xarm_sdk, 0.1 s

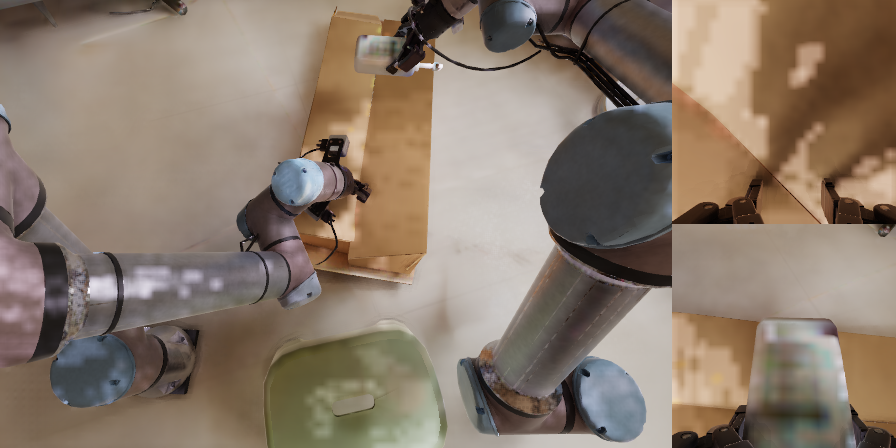R 720 -95 221, 13 54 -83, 99 -6 11, 75. L 446 -20 84, 47 -36 -81, 61 80 0, 50. Camera 76 1 756, 35 4 -94, 5 -100 -2
right.set_servo_cartesian([719.9, -95.1, 221.1, 172.6, -33.3, 90.3])
right.set_gripper_position(731)
left.set_servo_cartesian([446.2, -19.8, 84.0, -179.8, 36.0, 142.8])
left.set_gripper_position(486)

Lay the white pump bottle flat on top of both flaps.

right.set_servo_cartesian([699.7, -73.0, 233.1, 180.2, -34.7, 82.4])
right.set_gripper_position(349)
left.set_servo_cartesian([446.1, -19.5, 83.8, -179.8, 36.0, 142.9])
left.set_gripper_position(484)
